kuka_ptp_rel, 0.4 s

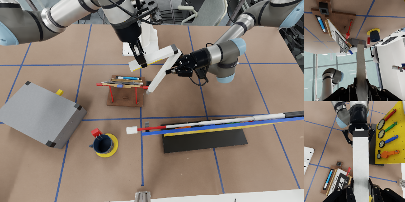R joints 45 -32 104 -105 123 -37, 495 8 386, 9 30 -95, 97 20 15, 39. L joints -43 -116 -84 -197 -112 162, 485 112 317, 22 -96 -19, 97 20 14, 27. Camera 849 3 804, -41 7 -91, 6 100 5

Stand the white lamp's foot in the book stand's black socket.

R: PTP_REL {A1 -3.87, A2 12.63, A3 -5.81, A4 -18.75, A5 -13.27, A6 -1.76}
R: GRIP(0.0)
L: PTP_REL {A1 0.00, A2 0.05, A3 -0.11, A4 0.00, A5 0.06, A6 0.11}
L: GRIP(0.2)
